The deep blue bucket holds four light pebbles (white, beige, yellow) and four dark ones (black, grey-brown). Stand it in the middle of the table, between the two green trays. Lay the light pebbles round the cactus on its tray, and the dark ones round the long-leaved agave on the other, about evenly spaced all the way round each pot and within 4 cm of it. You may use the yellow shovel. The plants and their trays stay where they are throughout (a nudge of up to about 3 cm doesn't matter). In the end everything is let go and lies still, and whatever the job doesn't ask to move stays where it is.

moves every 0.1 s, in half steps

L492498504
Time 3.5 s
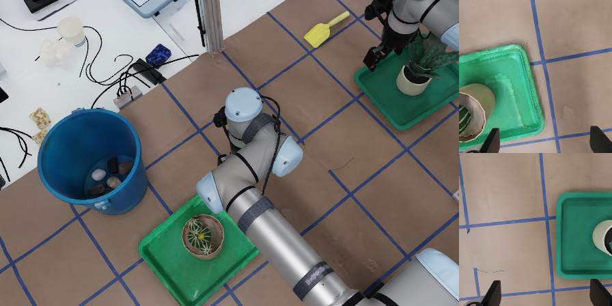C568 R589787432500600503584499554089 L494798361501600495588502547089

L471490516
L435480534
L393468553502502501500
L351458569
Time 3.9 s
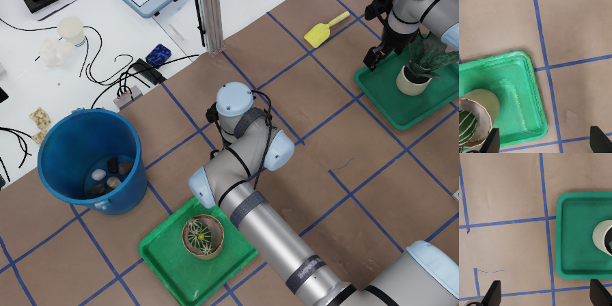C568 R589787432500600503584499554089 L487796364501600495588502547089

L314454578503502502500
L285456581505502504500
L261460576505504504500
L250468568505504504500
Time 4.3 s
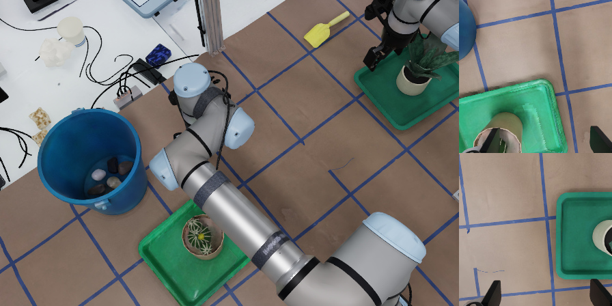C568 R589787432500600503584499554089 L467791373500600496589502546089

L305480547
L306488535502502504500
L312496524502502504500
L310502517
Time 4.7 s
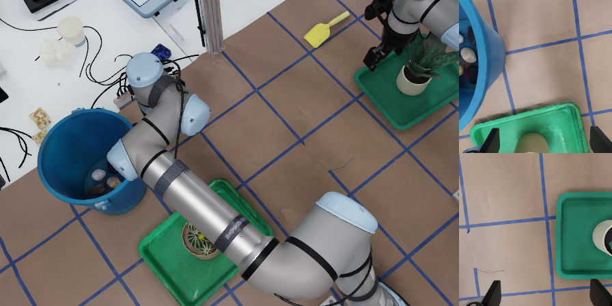C568 R589787432500600503584499554089 L438789379499600498589502545089

L318506509502502504500
L343508503
L384508498
L422506497
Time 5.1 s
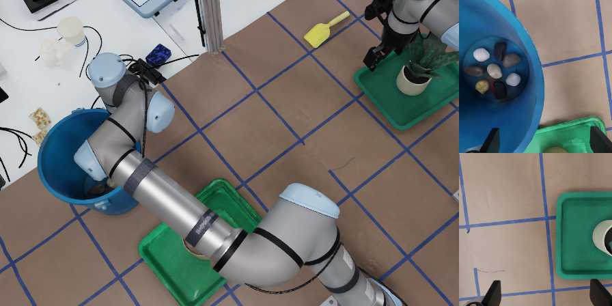C568 R589787432500600503584499554089 L419790380497600498589503545089

L455504496
L477502498
L488502499
L494500498
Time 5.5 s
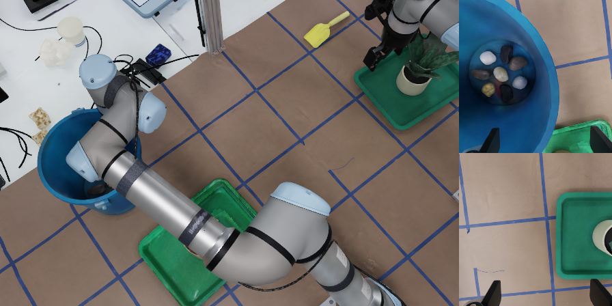C568 R589787432500600503584499554089 L416790380497600499589503545089

hold
hold
hold
hold
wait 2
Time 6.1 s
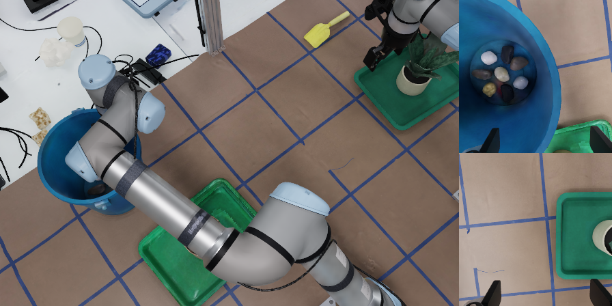C568 R589787432500600503584499554089 L415790380497600498589503545089

L505510504500506503490
L508520506499510504490
L510528510499516504480
L515530514498518506480
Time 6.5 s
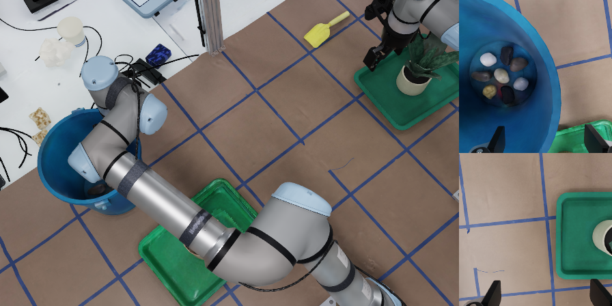C568 R589787432500600503584499554089 L415792380496600498591504542080

L516534512498518506481
L516536512498518506483
L513538510498516506487
L511538508498514506488
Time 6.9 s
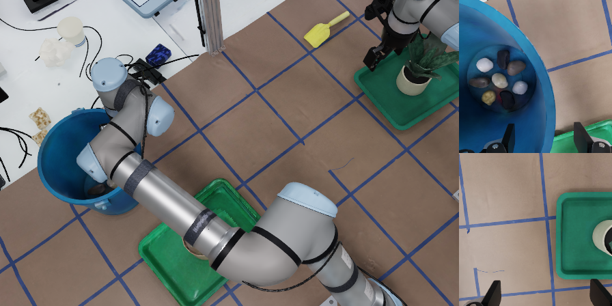C568 R589787432500600503584499554089 L417797381493600498594507535061

L506538505499510504494
L505538504500508503495
L500540503
L500540503
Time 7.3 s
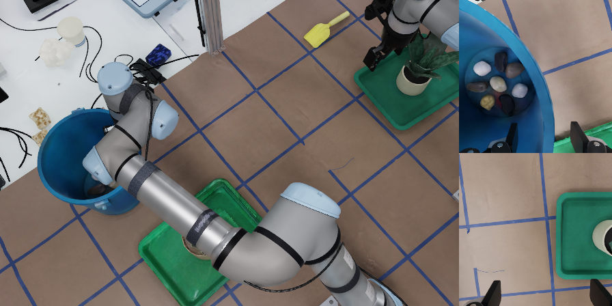C568 R589787432500600503584499554089 L417802382492600497595508531056

L499540502
L499540502
L498540499
L498540499
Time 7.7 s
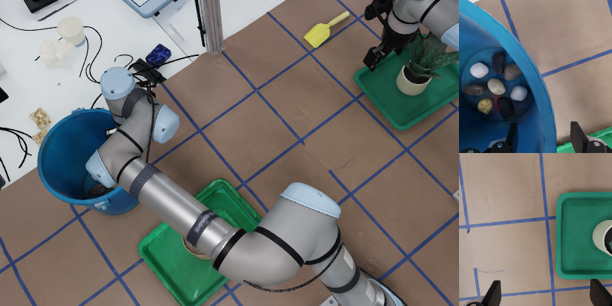C568 R589787432500600503584499554089 L417807382492600498595508531056

L498532499
L500522500
L500514500
L502508501500500500460
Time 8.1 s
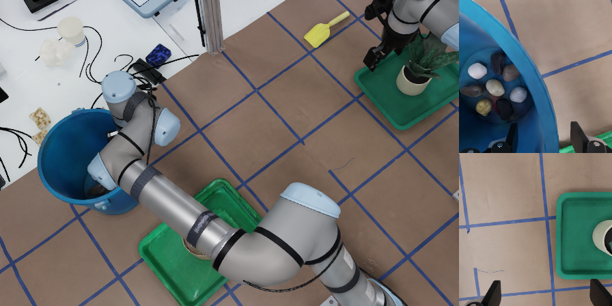C568 R589787432500600503584499554089 L417810382492600498595509531056

L502504501500500500460
L502502501500500500460
hold
L500498500500500500460
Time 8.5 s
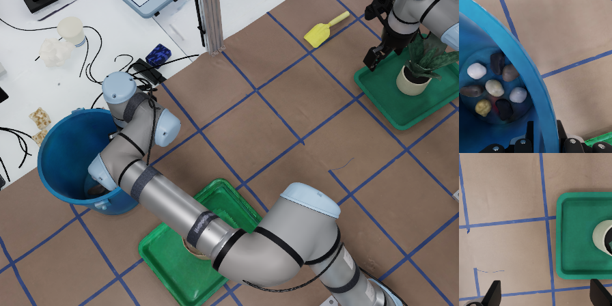C568 R589787432500600503584499554089 L417810382492600498595509531020

L500498500500500500476
L500498500500500500484
L500498500500500500485
L502498501500500500489
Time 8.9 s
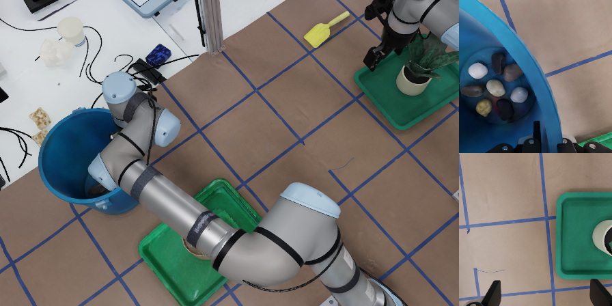C568 R589787432500600503584499554089 L417810382492600498595509531012

L502498501500500500489
L502498501500500500489
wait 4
L498496499
L498492499
L498482499
L498474499
L498464499
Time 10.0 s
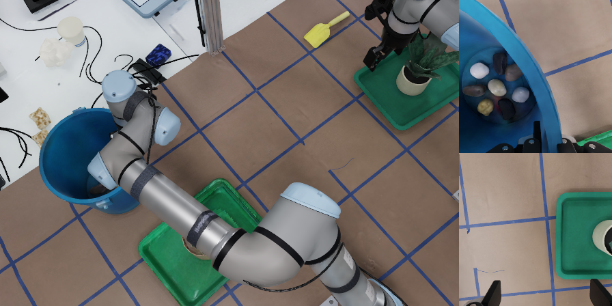C568 R589787432500600503584499554089 L417809382492600498595508531011

L498456499
L497450500
L497446500
L496450499
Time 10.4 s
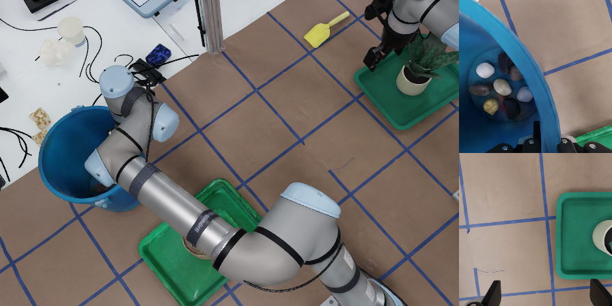C568 R589787432500600503584499554089 L417804382492600498595508531012

L496456499
L497468498
L497478498
L497486498
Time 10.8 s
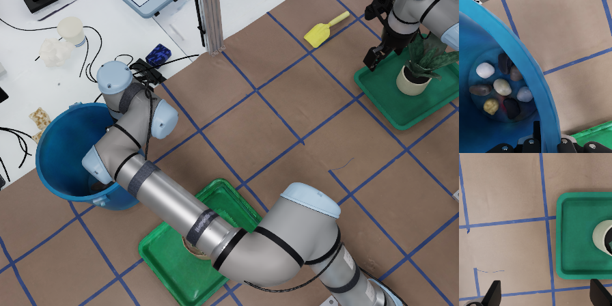C568 R589787432500600503584499554089 L417800382492600498595508531012

L496492499
L496494499
L496496499
L497498500
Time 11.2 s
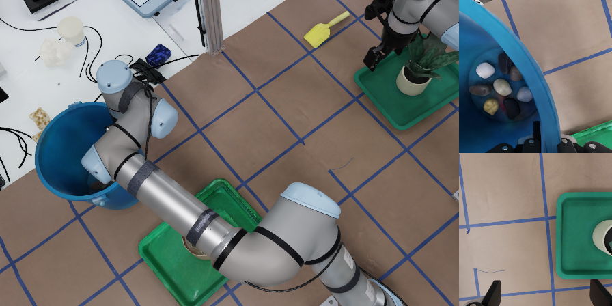C568 R589787432500600503584499554089 L417799382492600498595509531012

L498498499
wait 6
R503500502 L505500504
R508498506 L508500506
R510498507 L516500515
R511498508 L526500522
R511498508 L532500527
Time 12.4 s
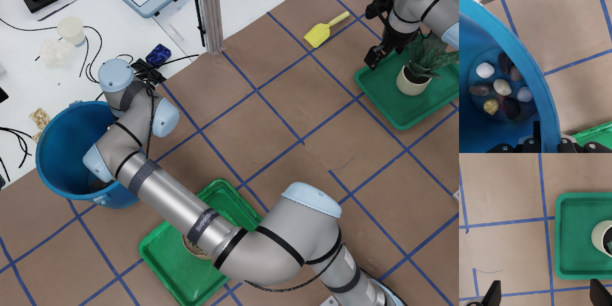C568 R589787433500600503584499554089 L418799383491600498595509531012

R512496507 L537500530
R512496507 L540500530
R511496506 L542500531498502499490
R511498506 L542500531
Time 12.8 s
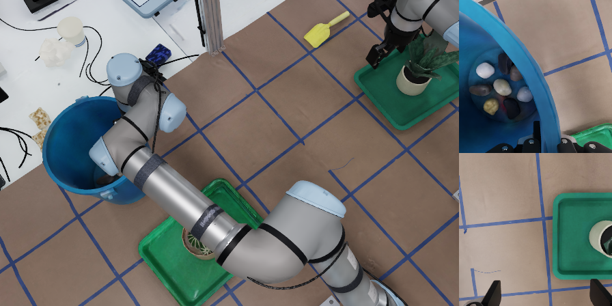C568 R591787434500600503584499554089 L422799387492600498595509531012

R508498506 L535500526
R506498505 L535500526500504500490
R506498505 L535500526
R506498502 L540502527500506500490
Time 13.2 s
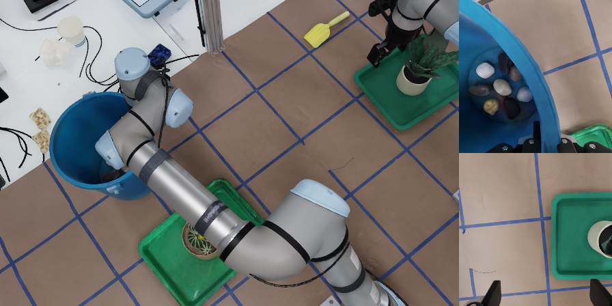C568 R591787434500600503584499554089 L427799390492600498595509529012

R506498502 L542502527500506500490
R506498502 L544500528500508500490
R506498502 L545500526500508500490
R506498502 L545500526500506500490
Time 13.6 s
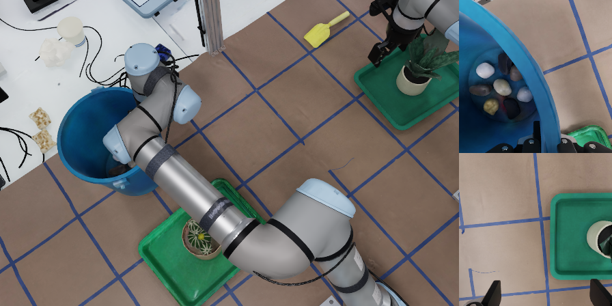C568 R592787435500600503584499554089 L432799393492600498596509527012

R506498502 L542500524500506500490
R504498501 L543500522500508500490
L544500521500508500490
L546500519500510500490
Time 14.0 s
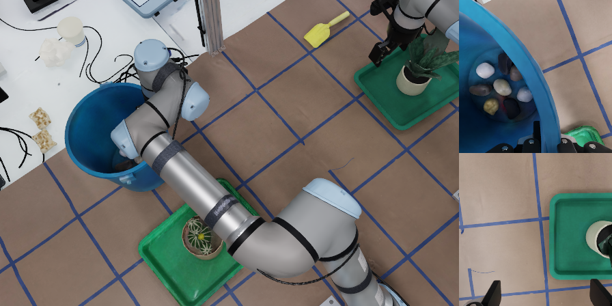C568 R592787435500600503584499554089 L437799395492600498597509524012

L547500520500512500490
L548500519500512500490
L548500519500512500490
L548500519500512500490
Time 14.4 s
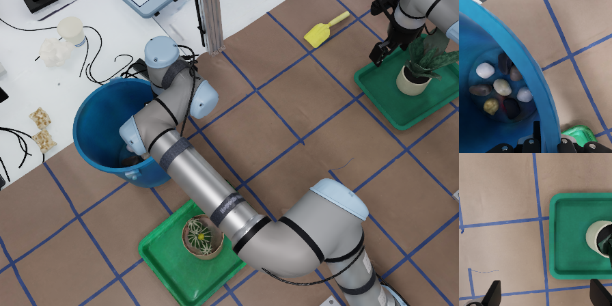C568 R593787435500600503584499554089 L442799397491600499598509519012

L547500518500512500490
L548500516500512500490
L548498513500512500490
L549498512500514500490
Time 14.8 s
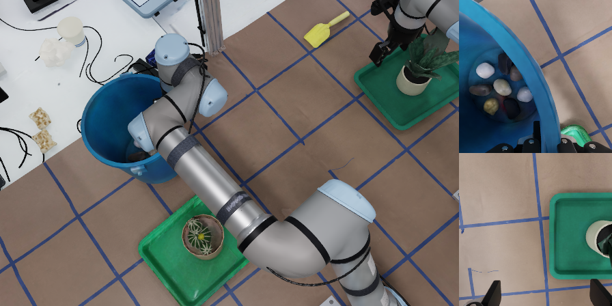C568 R593787435500600503584499554089 L448799399491600499599509515012

L549500512500514500490
L550500513500514500490
L550500513500514500490
L552500511500514500490
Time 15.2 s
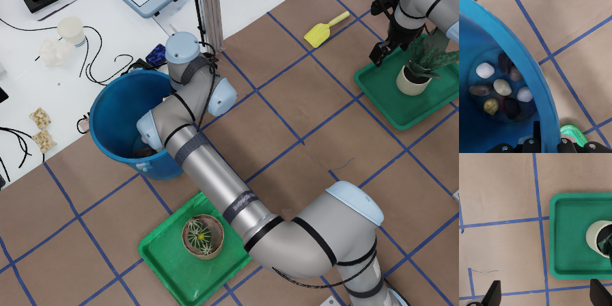C568 R593787435500600503584499554089 L453799400491600499599509509012

L549500512500514500490
L550500510500516500490
L550500507500516500490
L550500507501516498490
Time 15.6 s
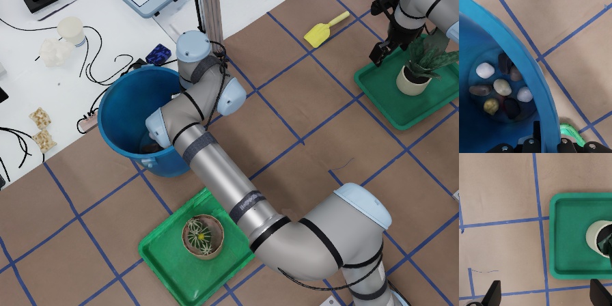C568 R593787435500600503584499554089 L459799401491600500600509503012

L551500506501516498490
L552500507501516498490
L552500507500516500490
L552500507500516500490
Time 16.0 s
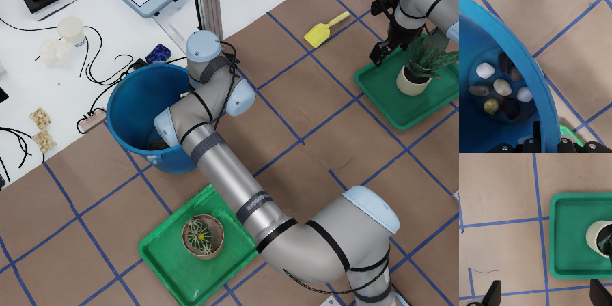C568 R593787435500600503584499554089 L465799402492600501600508497012

L550500507500514500490
L549500504500514500490
L550500503500514500490
L552500501500516500490
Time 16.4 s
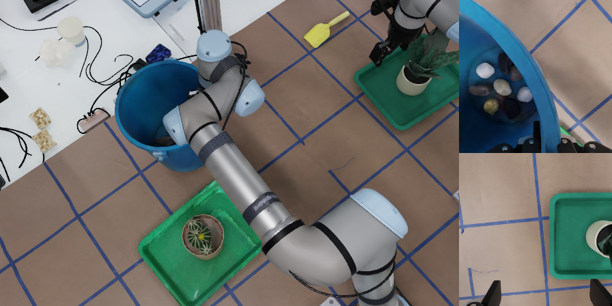C568 R593787435500600503584499554089 L471799402492600501599509491012

L552500501500516500490
L552500501500516500490
L552500501500516500490
L552500501500516500490
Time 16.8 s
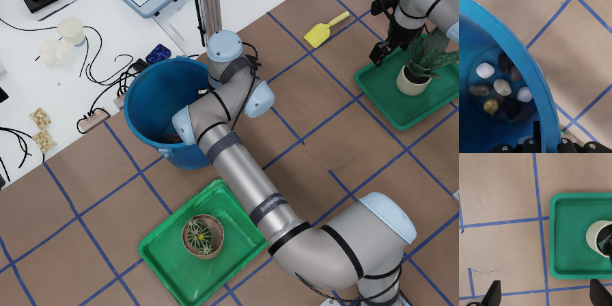C568 R593787435500600503584499554089 L477799402491600502598509484012

L550500500500516500490
L550500500500516500490
L551500498501516498490
L551500496501516498490
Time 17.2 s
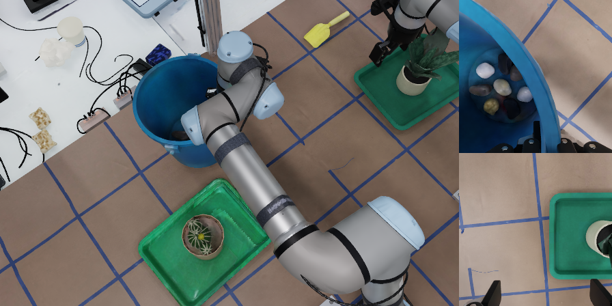C568 R593787435500600503584499554089 L482799402492600502597509478012

L551500496501516498490
L552500494500516500490
L552500494500516500490
L554500495500516500490
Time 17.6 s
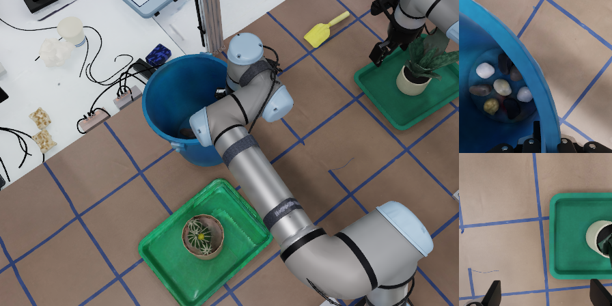C568 R593787435500600503584499554089 L488799401492600503596509472012

L551500496500516500490
L549500494500516500490
L548500493500516500490
L549500492500516500490
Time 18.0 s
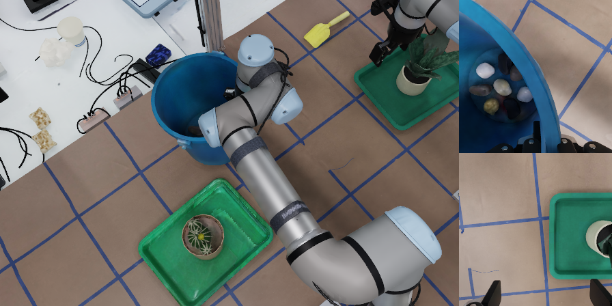C568 R593787435500600503584499554089 L494799400492600503594509466012

L550500490500516500490
L550500490500516500490
L551500488500516500490
L551500488501518498490
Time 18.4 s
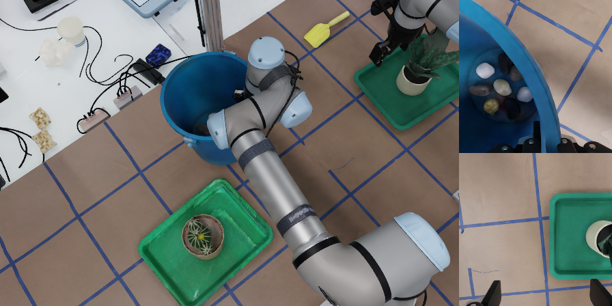C568 R593787435500600503584499554089 L500799399492600504591509460012

L550500490501516498490
L548500489501516498490
L548502489500516500490
L548502486500516500490
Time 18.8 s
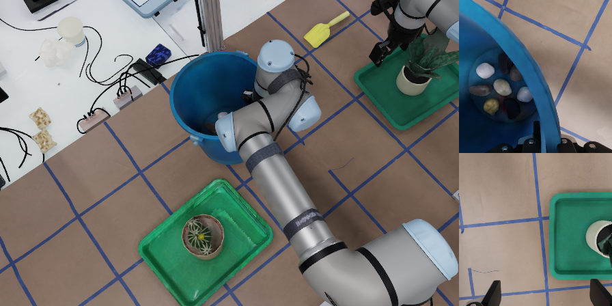C568 R593787435500600503584499554089 L505798398493600505589509454012

L549502484500516500490
L549500484500516500490
L549500484500516500490
L549500484500516500490
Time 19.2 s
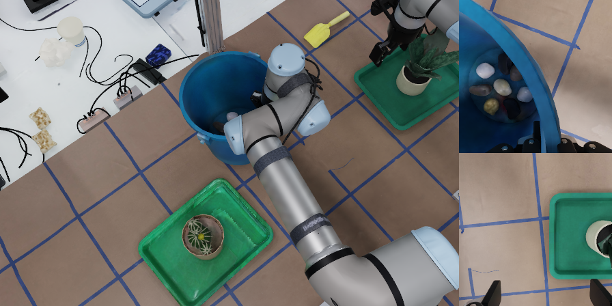C568 R593787435500600503584499554089 L510799396493600505585509449012

L548500486500516500490
L546500485500516500490
L548500483500516500490
L548500483501516498490
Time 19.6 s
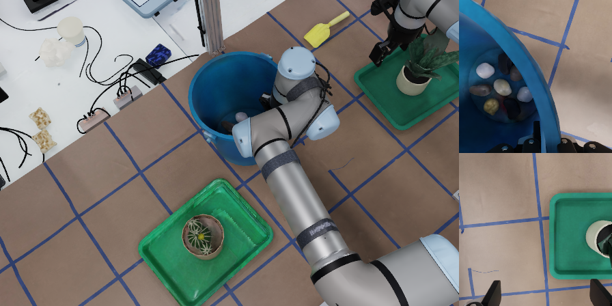C568 R593787435500600503584499554089 L516798393493600506581509443012

L546500482500516497490
L547500480500516497490
L547500480500516500490
L547502480500516500490
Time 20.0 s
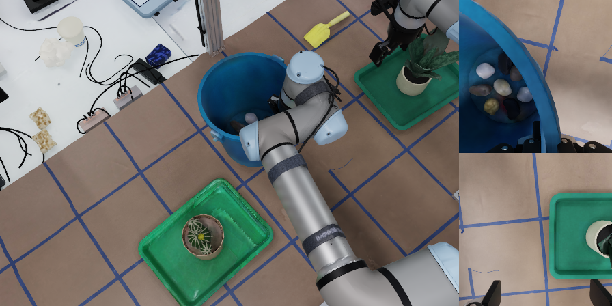C568 R593787435500600503584499554089 L522798391494600506578508438012

L546502479500516500490
L546502479500516500490
L544500478500516500490
L547500478500516500490
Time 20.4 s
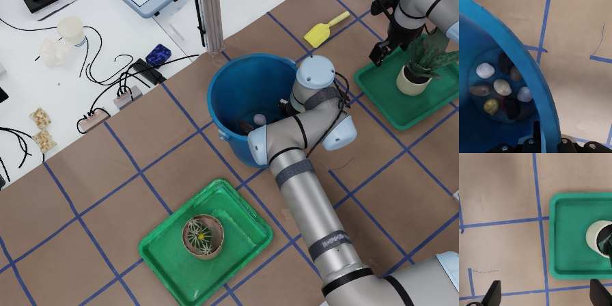C568 R593787435500600503584499554089 L527798388494600506573509433012

L544500478500516500490
L545500476500516500490
L545500476500516500490
L545500476500514500490
